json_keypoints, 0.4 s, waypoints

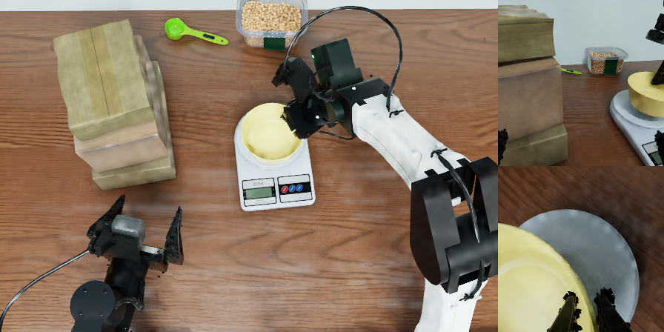R 448 -29 91, 30 47 -83, 64 -74 -19, 8. L 238 205 186, 97 -22 -9, -22 -98 2, 89. Camera 39 34 921, 35 2 -94, 0 -100 -2
{"right": {"points": [412.7, -85.6, 190.9, 439.1, -18.7, 93.8, 457.3, -39.8, 88.3]}, "left": {"points": [121.3, 231.6, 197.1, 226.0, 152.0, 187.5, 249.8, 258.8, 185.3]}}

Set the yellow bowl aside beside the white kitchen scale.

{"right": {"points": [255.7, -86.7, 207.4, 289.0, -23.0, 110.8, 301.8, -37.9, 107.4]}, "left": {"points": [121.3, 231.6, 197.1, 226.0, 152.0, 187.6, 249.8, 258.8, 185.4]}}
